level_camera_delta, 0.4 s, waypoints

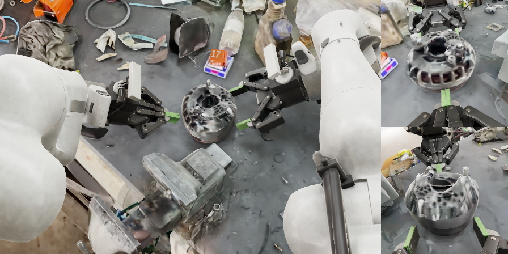R 97 906 617, -88 47 -10, -11 0 99, 88. L -39 912 601, 89 44 10, 11 0 -99, 0. Camera 956, 0 85 53, 100 0 0

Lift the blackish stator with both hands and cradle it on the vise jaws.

R493502501500500500500 L506502502500500500499
